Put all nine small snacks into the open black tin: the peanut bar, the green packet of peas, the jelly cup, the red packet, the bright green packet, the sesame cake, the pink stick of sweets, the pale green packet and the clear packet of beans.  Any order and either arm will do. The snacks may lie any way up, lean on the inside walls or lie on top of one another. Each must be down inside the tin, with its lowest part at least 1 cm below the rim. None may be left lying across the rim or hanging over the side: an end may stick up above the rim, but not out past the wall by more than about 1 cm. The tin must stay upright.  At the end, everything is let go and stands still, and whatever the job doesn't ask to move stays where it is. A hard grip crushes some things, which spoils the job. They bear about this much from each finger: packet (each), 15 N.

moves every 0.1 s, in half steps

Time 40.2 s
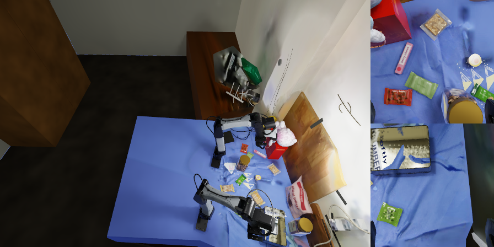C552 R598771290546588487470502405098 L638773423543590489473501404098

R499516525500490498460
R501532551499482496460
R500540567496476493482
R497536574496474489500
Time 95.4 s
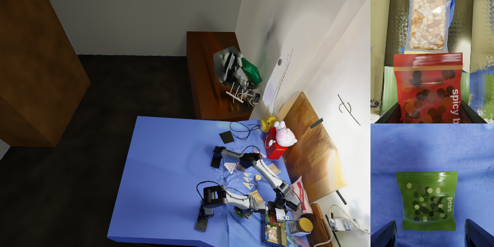C552 R597835327509599513578501438061 L645830315492589455401500517048

L497524486495516503500
L499526488495516503500
L500528490495516503500
L499522488495512503500
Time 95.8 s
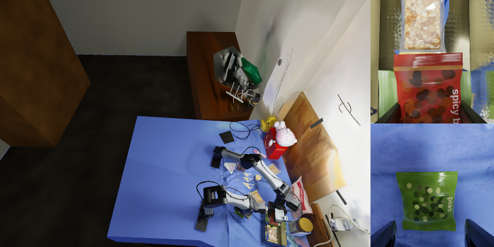C552 R597835327509599513578501438061 L645832315490589455403500523048

L499516488495508503500
L499510486495504503500
L499510488496504503500
L499510488497502505500
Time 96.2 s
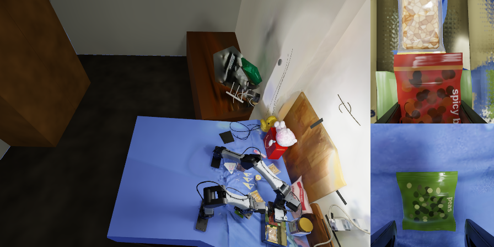C552 R597835327509599513578501438061 L645833315489588455403500525048

L499510488497502505500
L498512490
L497508495
hold
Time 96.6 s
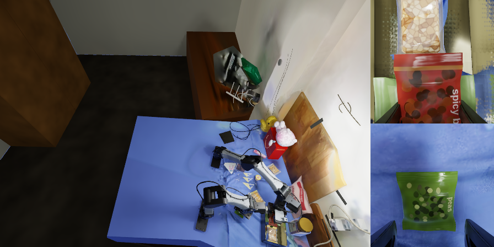C552 R597835327509599513578501438061 L645834314487588454403499526048

hold
hold
hold
hold
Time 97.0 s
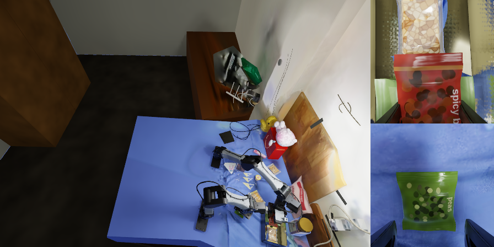C552 R597835327509599513578501438061 L645834313486588454403499526048

hold
R501516504500500500514 L500500500500500500509
R504528507500500500514 L500500500500500500509
R498536509501500504507 L500502500500500500505
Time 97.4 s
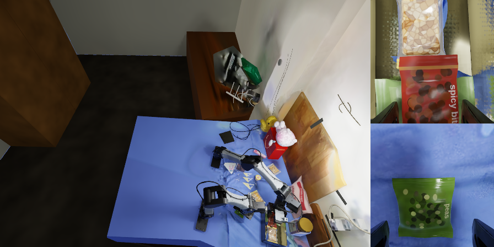C552 R599836327512598513579499439075 L645834313486588454403499526056

R493538508499500506500
R491536506500500508500
R493532506500502508500
R495530505500502508500
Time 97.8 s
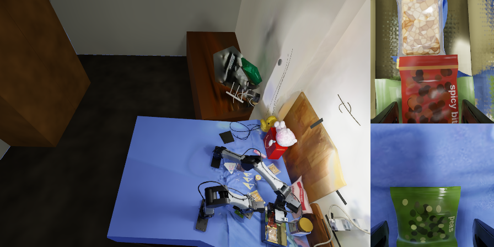C552 R599840329512598513580499439075 L645834313486588454403499526056

R493528504500502508500
R492528502500502508500
R494528499499504506500
R493524497499504506500
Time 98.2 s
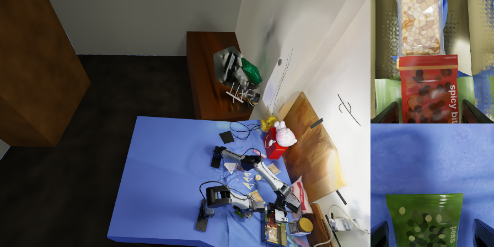C552 R600842329512598513579499439075 L645834313486588454403499526056

R489520498500502508500
R491516498500502508500
R491514498499502506500
R493514497499502506500
